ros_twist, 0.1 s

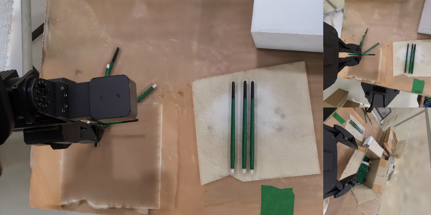R 372 -446 242, 74 30 -60, 38 -93 -1, 92. L 347 101 44, -2 0 -100, -100 -9 2, 5. Camera 297 -207 698, 11 30 -95, 3 -95 -30

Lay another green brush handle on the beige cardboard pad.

right_twist: {linear: {x: 0.000, y: 0.000, z: 0.000}, angular: {x: 0.00, y: 0.00, z: 0.00}}
right_gripper: {position: 0.092}
left_twist: {linear: {x: 0.003, y: 0.002, z: -0.003}, angular: {x: 0.03, y: 0.01, z: 1.17}}
left_gripper: {position: 0.000}
